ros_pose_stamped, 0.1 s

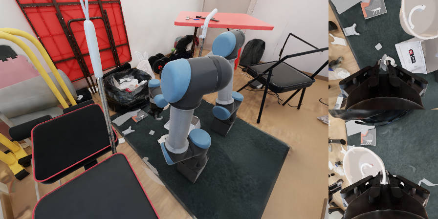R 493 -60 207, 1 36 -93, 0 -93 -36, 8. L 386 193 227, 0 0 -100, -36 -93 0, 16. Camera -135 694 943, 49 -56 -67, -75 -66 1
right_pose: {position: {x: 0.4930, y: -0.0601, z: 0.2069}, orientation: {x: -0.983, y: 0.001, z: -0.003, w: 0.182}}
right_gripper: {position: 0.0084}
left_pose: {position: {x: 0.3862, y: 0.1928, z: 0.2269}, orientation: {x: 0.983, y: -0.181, z: 0.000, w: 0.003}}
left_gripper: {position: 0.0163}

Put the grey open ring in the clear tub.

right_pose: {position: {x: 0.4928, y: -0.0602, z: 0.2067}, orientation: {x: -0.983, y: 0.001, z: -0.003, w: 0.182}}
right_gripper: {position: 0.0000}
left_pose: {position: {x: 0.4301, y: 0.1302, z: 0.2569}, orientation: {x: 0.968, y: -0.251, z: 0.001, w: 0.003}}
left_gripper: {position: 0.0000}
